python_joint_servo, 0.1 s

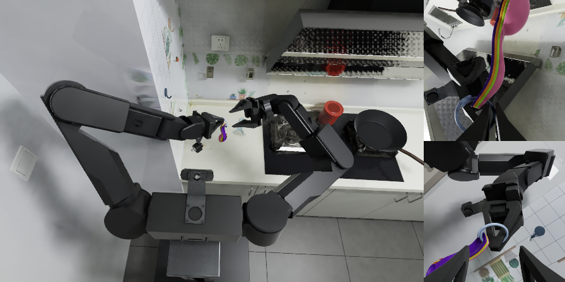R joints -77 48 58 -96 -18 57 -59, 344 -108 538, -48 87 7, 56 24 79, 52. L joints -33 -162 53 129 -14 -10 -20, 336 -61 532, 50 -77 -39, 70 63 -34, 6. Camera -185 -45 1271, 51 1 -86, 5 -100 1
right.servo_j([-1.349, 0.846, 1.006, -1.683, -0.312, 0.995, -1.031])
right.gripper.move(0.052)
left.servo_j([-0.584, -2.828, 0.929, 2.249, -0.242, -0.172, -0.350])
left.gripper.move(0.006)

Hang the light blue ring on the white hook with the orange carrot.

right.servo_j([-1.354, 0.840, 1.007, -1.679, -0.313, 0.996, -1.030])
right.gripper.move(0.053)
left.gripper.move(0.000)
